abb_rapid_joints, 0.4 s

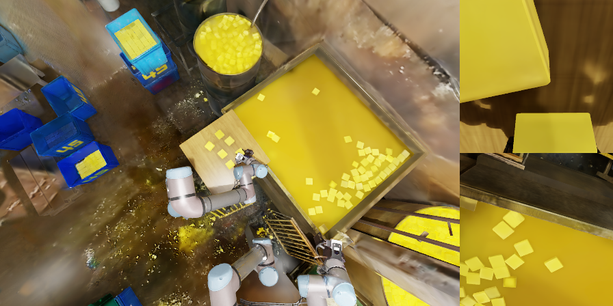R joints 44 -127 110 -94 -69 -40, 375 -409 1071, 49 0 -87, 2 100 1, 88. L joints 47 -71 107 -107 -55 -120, 547 226 746, 20 60 -77, -94 33 1, 50. Camera 323 160 2077, 13 9 -99, 57 -82 0
T_ROB_R: MoveAbsJ [44.1,-126.9,110.2,-94.2,-69.5,-40.0], vmax, fine, tool0;
T_ROB_R: g_MoveTo 87.6;
T_ROB_L: MoveAbsJ [46.6,-70.5,106.6,-107.1,-54.9,-119.6], vmax, fine, tool0;
T_ROB_L: g_MoveTo 50.2;

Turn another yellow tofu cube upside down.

T_ROB_L: MoveAbsJ [57.1,-75.4,106.4,-117.6,-76.7,-103.0], vmax, fine, tool0;
T_ROB_L: g_MoveTo 50.0;
